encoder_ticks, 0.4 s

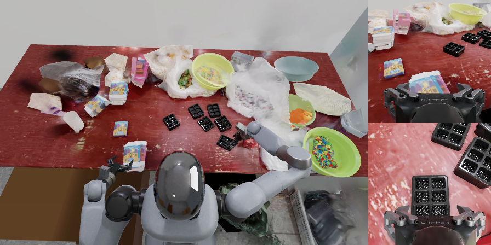R joints 14 33 -84 75 48 -24 -39, 519 -336 36, 18 30 -94, 86 -51 0, 102. L joints 128 -72 -75 -137 -28 30 30, 309 346 201, 81 -20 -56, -25 -97 -3, 102. Camera -142 -9 1359, 52 1 -85, 3 -100 1
2204,2427,1094,2902,2599,1779,1609,102,3504,1229,1200,493,1734,2389,2391,102

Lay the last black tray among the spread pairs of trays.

2209,2423,1087,2912,2584,1784,1602,102,3504,1229,1200,493,1734,2389,2391,102
